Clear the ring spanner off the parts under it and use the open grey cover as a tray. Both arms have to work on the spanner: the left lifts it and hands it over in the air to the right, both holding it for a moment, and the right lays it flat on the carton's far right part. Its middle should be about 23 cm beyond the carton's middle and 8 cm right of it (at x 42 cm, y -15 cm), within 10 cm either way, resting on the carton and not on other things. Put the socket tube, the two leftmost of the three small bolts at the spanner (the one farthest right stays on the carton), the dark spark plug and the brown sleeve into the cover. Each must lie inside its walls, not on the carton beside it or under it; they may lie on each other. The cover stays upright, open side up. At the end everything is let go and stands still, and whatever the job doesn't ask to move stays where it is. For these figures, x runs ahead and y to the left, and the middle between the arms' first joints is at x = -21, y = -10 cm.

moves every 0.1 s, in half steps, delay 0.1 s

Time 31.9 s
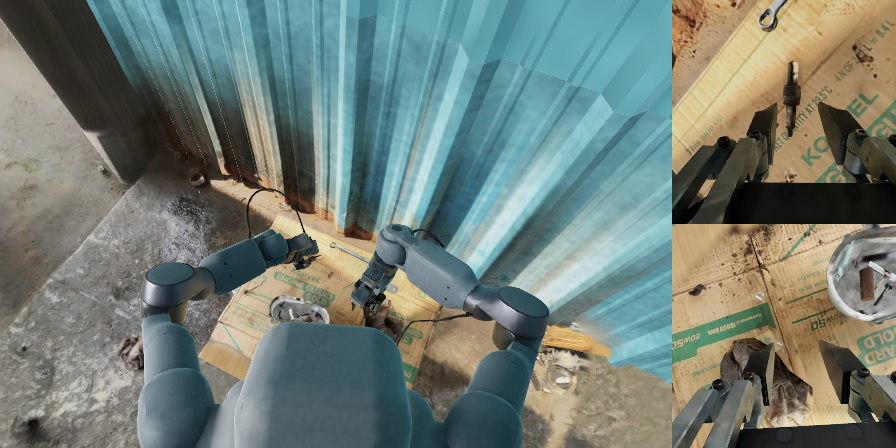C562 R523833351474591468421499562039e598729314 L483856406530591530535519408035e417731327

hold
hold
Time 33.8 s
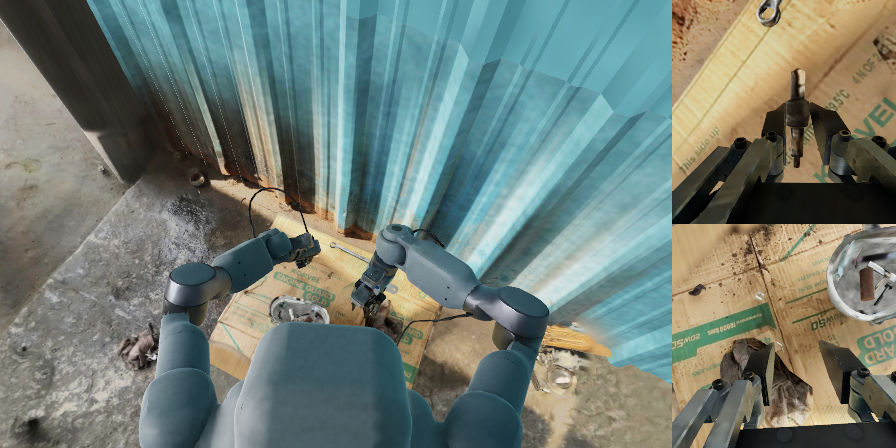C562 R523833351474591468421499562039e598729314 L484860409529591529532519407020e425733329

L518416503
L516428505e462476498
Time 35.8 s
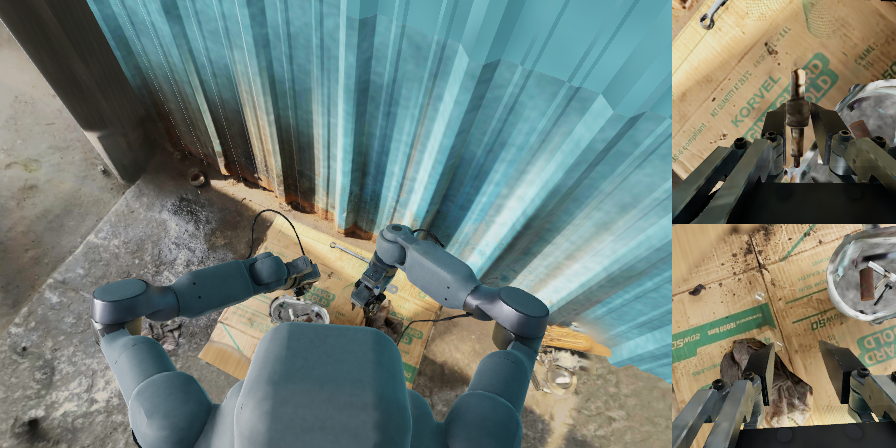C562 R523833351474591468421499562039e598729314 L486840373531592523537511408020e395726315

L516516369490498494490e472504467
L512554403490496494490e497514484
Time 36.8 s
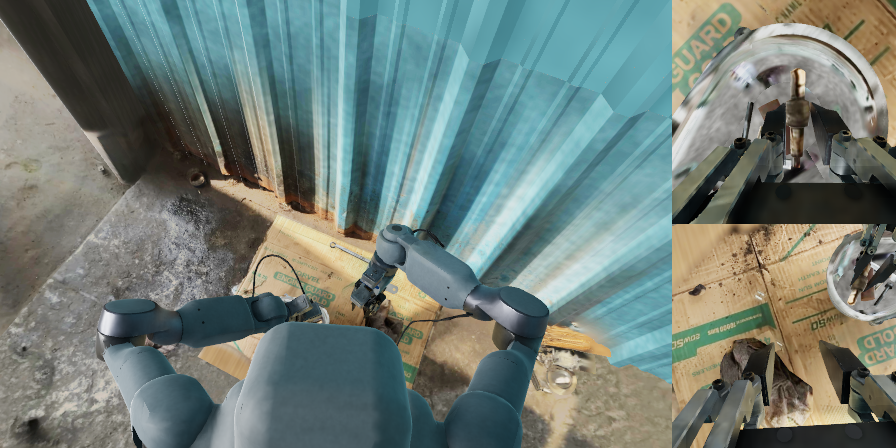C562 R523833351474591468421499562039e598729314 L488860350534593515541500409024e397733310

L498504496
L498504494
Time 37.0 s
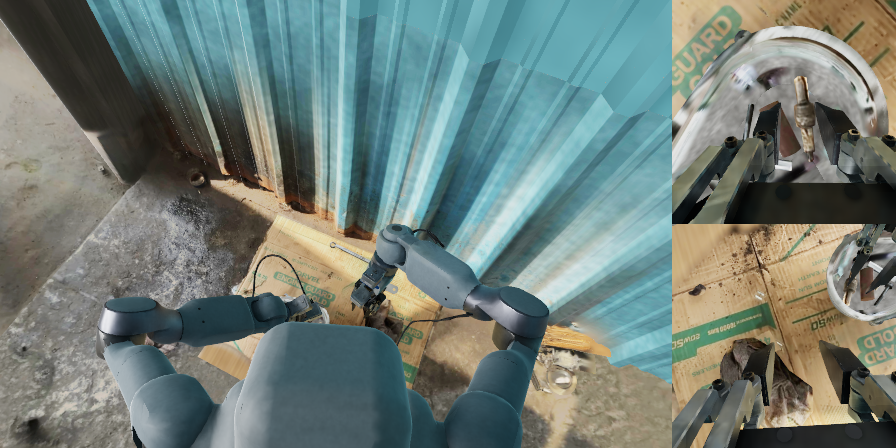C562 R523833351474591468421499562039e598729314 L489859350535592516541500409029e397733311

L498504494
L500502494
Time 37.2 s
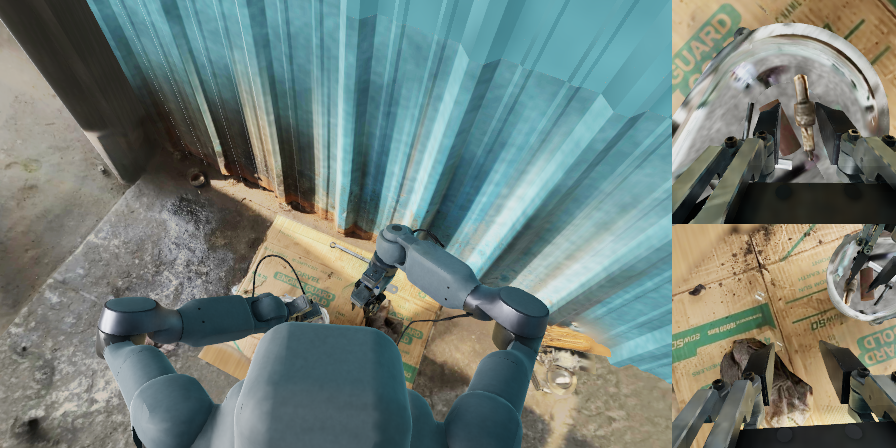C562 R523833351474591468421499562039e598729314 L488860350534593515541500409029e397733311

L488462499
L478422503
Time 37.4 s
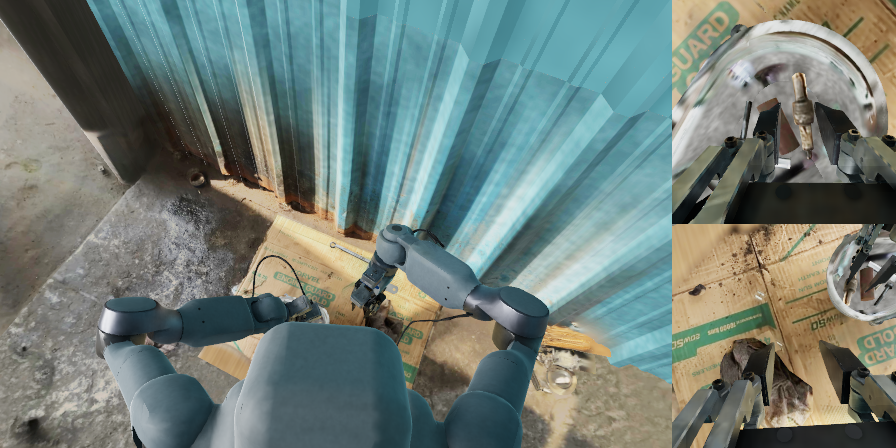C562 R523833351474591468421499562039e598729314 L488859349534593515540500409029e396732311

L439406517502500496511
L415410522504500492511
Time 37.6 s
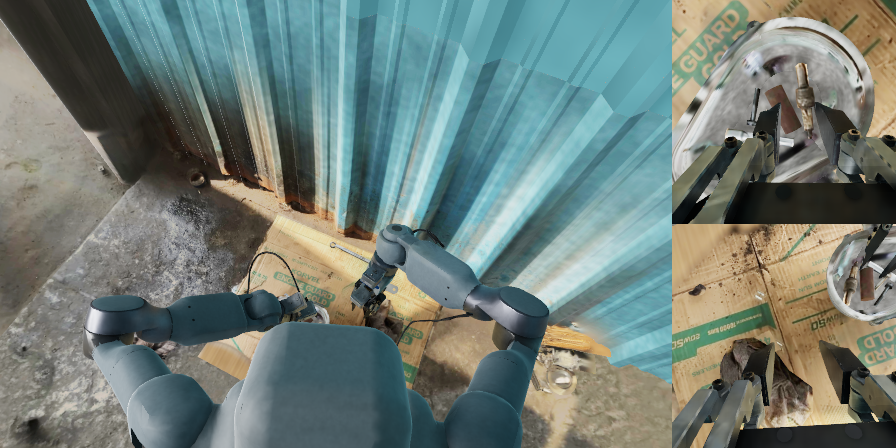C562 R523833351474591468421499562039e598729314 L484851349534593514540499409030e391727309

L379430530504498496508
L379442526
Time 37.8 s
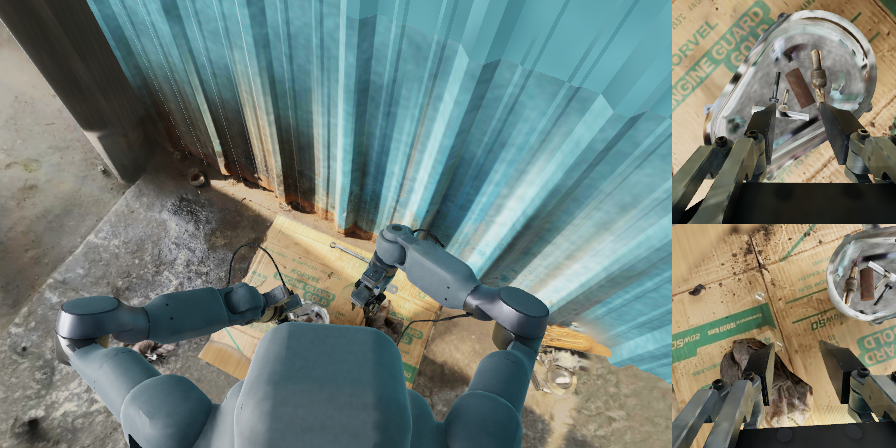C562 R523833351474591468421499562039e598729314 L473843352536592516541499409038e383719305

L375450524502500498500
L373452526
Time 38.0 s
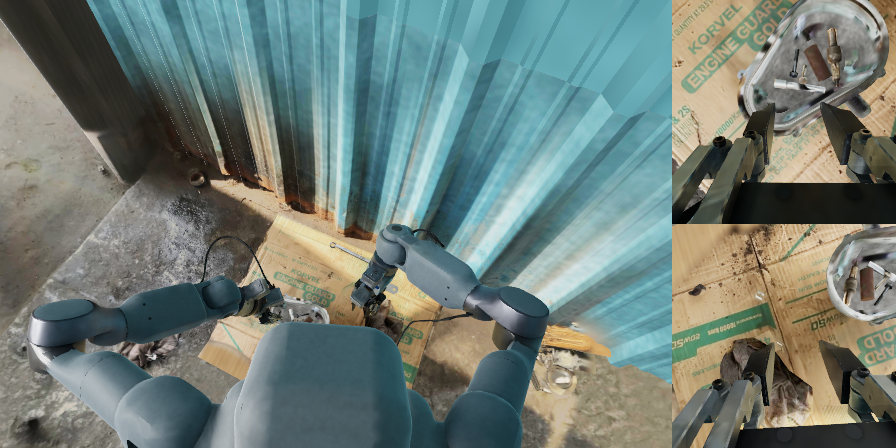C562 R523833351474591468421499562039e598729314 L461838355538591516541499409039e376711300

L393462519502500500500
L413470520
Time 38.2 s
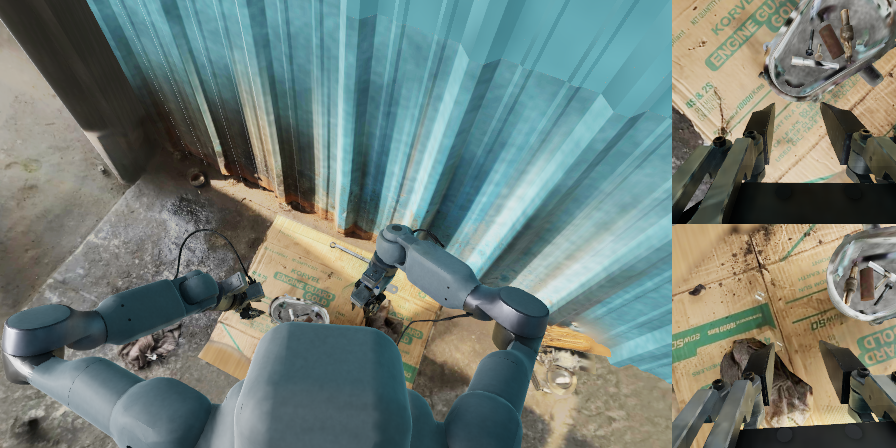C562 R523833351474591468421499562039e598729314 L449833357538591516541499409039e372705295

L454486508
L480496505
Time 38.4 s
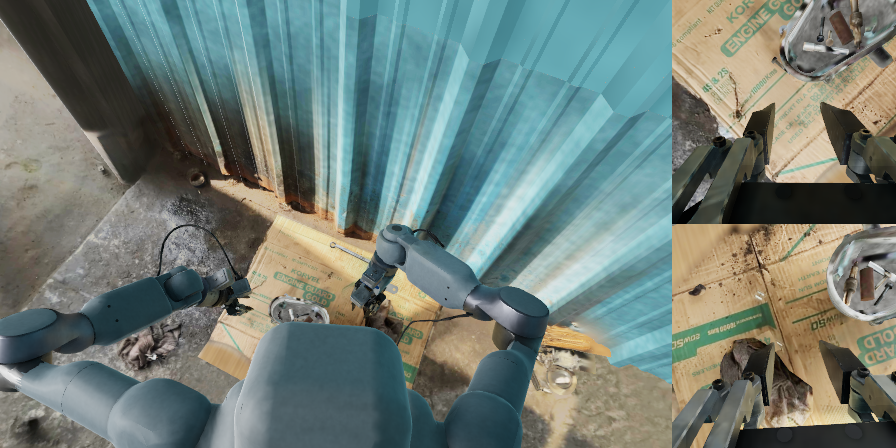C562 R523833351474591468421499562039e598729314 L442830358538591517541500409039e370702293

hold
hold
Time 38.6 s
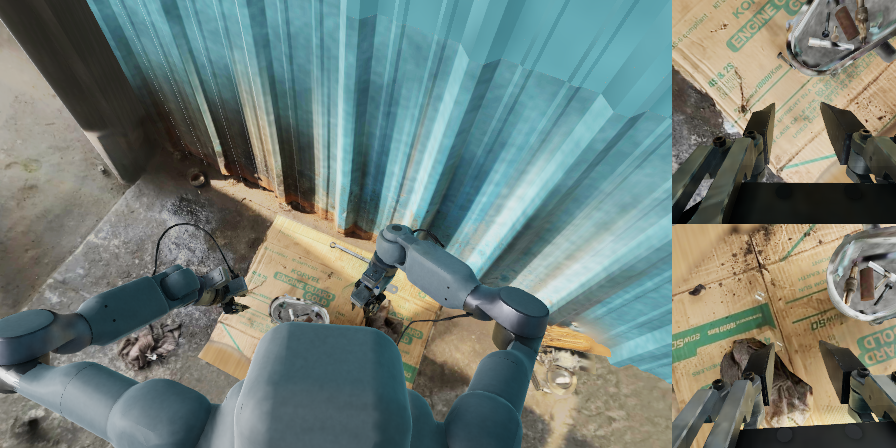C562 R523833351474591468421499562039e598729314 L441830359538591517541500409039e370702292

hold
hold
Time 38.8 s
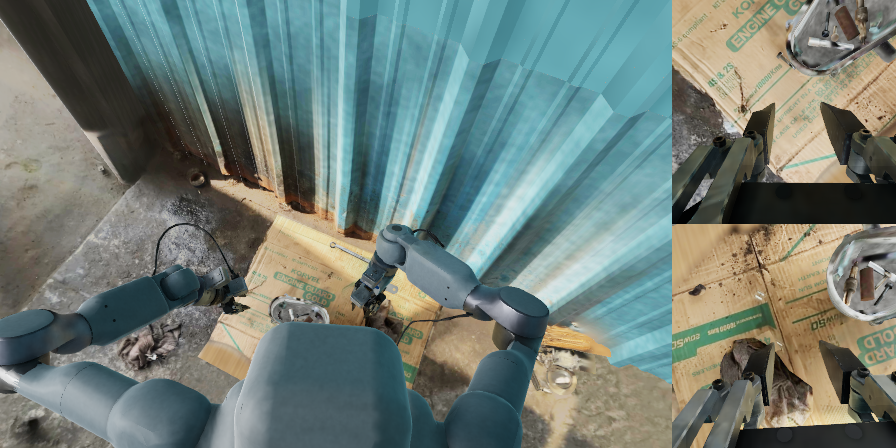C562 R523833351474591468421499562039e598729314 L441830359538591517541500409039e370702292

hold
hold
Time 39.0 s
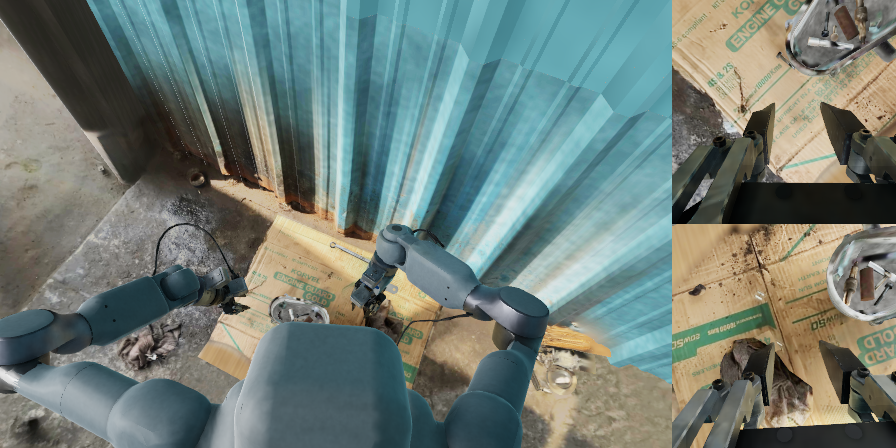C562 R523833351474591468421499562039e598729314 L441830359538591517541500409039e370702292

hold
hold
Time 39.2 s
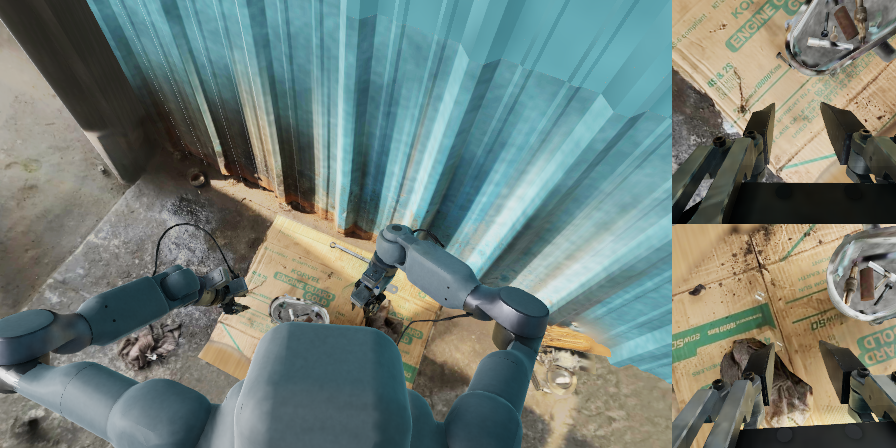C562 R523833351474591468421499562039e598729314 L441830358538591517541500409039e370702292

hold
hold
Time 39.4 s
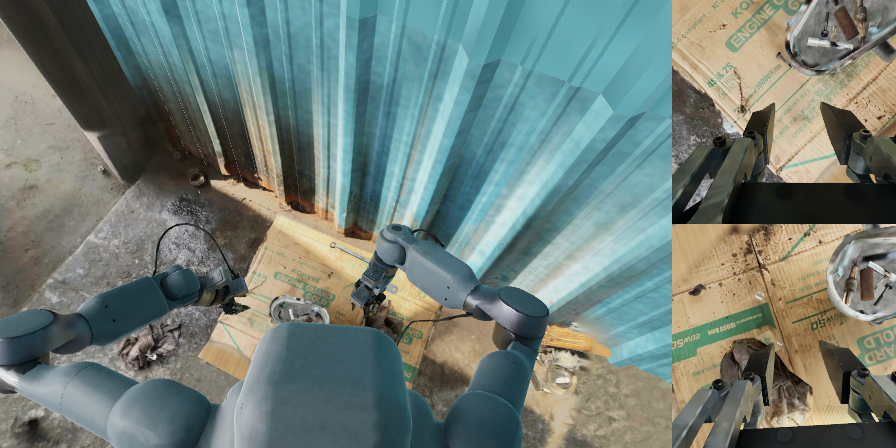C562 R523833351474591468421499562039e598729314 L441830358538591517541500409039e370702292

hold
hold
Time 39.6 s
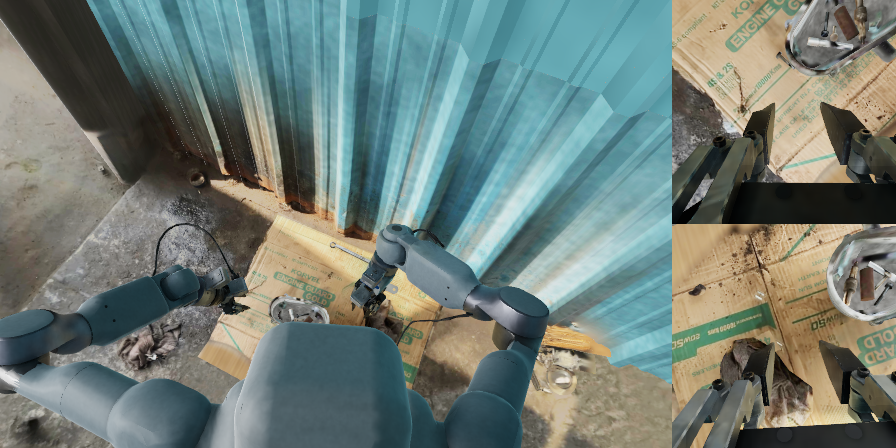C562 R523833351474591468421499562039e598729314 L441830358538591517541500409039e370702292

done
